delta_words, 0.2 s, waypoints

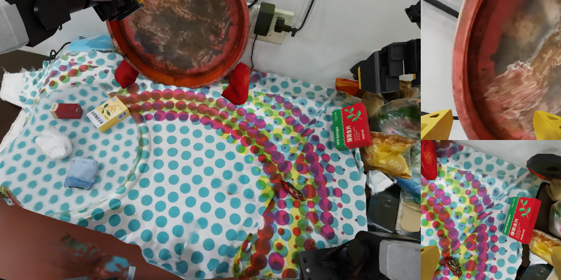R 326 301 275, -6 88 47, 99 0 13, 93. L -145 295 489, 37 34 87, 49 72 -49, 63. Camera 563, 6 90 44, 100 -6 0

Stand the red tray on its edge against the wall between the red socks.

R down 1 near 1 tipaway 0 open 1 L left 60 up 30 near 60 tipaway 2 cw 1 open 1
